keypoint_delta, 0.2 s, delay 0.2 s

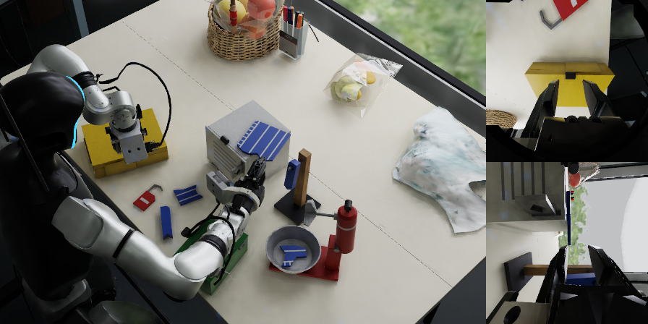R 44 1061 885, 38 0 92, 0 -100 0, 31. L -256 1114 981, -6 98 17, -94 0 -35, 37. Camera 1200, 0 76 65, 100 0 0

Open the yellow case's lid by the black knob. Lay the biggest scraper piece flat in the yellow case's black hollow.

R510514527497496501497505501 L499521504496500496504501500
